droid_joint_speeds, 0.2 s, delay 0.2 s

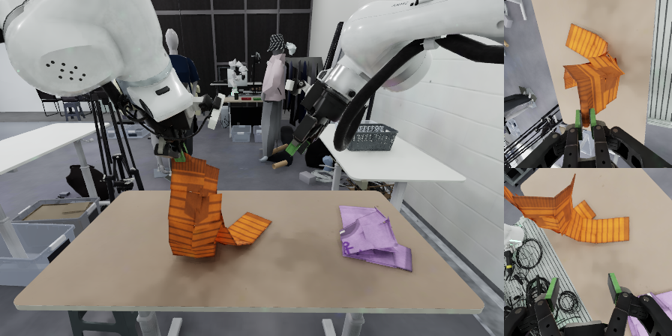R joints 46 -22 -22 -121 22 115 -39, 442 -132 346, 3 54 -84, 85 -46 -26, 71. L joints -49 -36 1 -131 26 115 39, 365 139 370, 50 -2 -86, -86 7 -50, 11. Camera -158 -32 563, 92 2 -40, 1 -100 -1

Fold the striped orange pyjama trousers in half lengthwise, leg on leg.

[0.23, 0.02, -0.23, 0.12, 0.34, 0.01, -0.83, 0.15, 0.08, 0.54, 0.00, 1.12, -0.04, -0.86, 0.42, 1.00]
